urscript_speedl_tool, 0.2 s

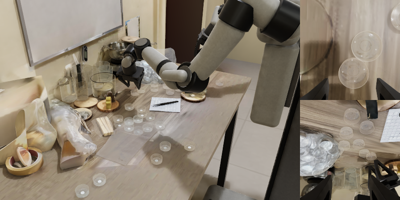R 200 427 1165, -50 86 9, -17 0 -98, 38. L -70 565 1126, 13 94 32, 92 1 -40, 49. Camera 611, 0 49 87, 100 0 0

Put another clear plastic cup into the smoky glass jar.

speedl(in_tool([0.000, 0.000, 0.000, 0.00, 0.00, 0.00]), a=5) # right
rq_move(143) # right
speedl(in_tool([-0.034, -0.004, 0.071, 0.00, 0.00, 0.00]), a=5) # left
rq_move(113) # left
